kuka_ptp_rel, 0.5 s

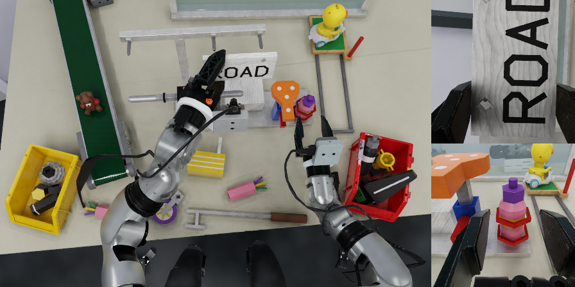R joints -33 -59 54 5 66 -26 -28, 402 -201 88, 100 4 0, 4 -100 -2, 47. L joints -71 26 -30 0 44 23 -40, 439 -1 269, 88 -46 -11, -13 -1 -99, 62. Camera 138 14 821, 28 0 -96, -2 -100 0

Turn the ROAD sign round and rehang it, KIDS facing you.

R: PTP_REL {A1 5.56, A2 -2.75, A3 2.09, A4 -7.65, A5 -2.06, A6 -6.35, A7 12.98}
R: GRIP(47.8)
L: PTP_REL {A1 2.01, A2 -0.11, A3 3.18, A4 -1.70, A5 -4.37, A6 -0.78, A7 -2.17}
L: GRIP(51.1)
